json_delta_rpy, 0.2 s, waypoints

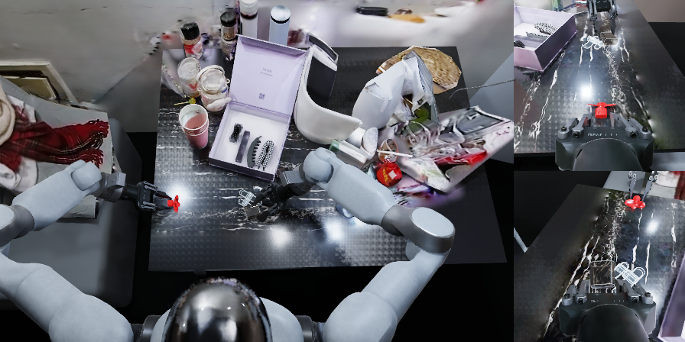R 405 -59 13, -21 61 -76, 95 32 0, 44. L 427 226 13, -1 -71 -71, -100 1 0, 33. Camera 3 -36 1371, 37 -2 -93, 0 -100 2

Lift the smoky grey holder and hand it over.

{"right": {"position": {"x": 1.8, "y": -0.1, "z": 1.7}, "rotation": {"roll": 0.0, "pitch": -0.4, "yaw": 0.0}, "grip": 0.01}, "left": {"position": {"x": 0.1, "y": -0.1, "z": 0.1}, "grip": 0.34}}
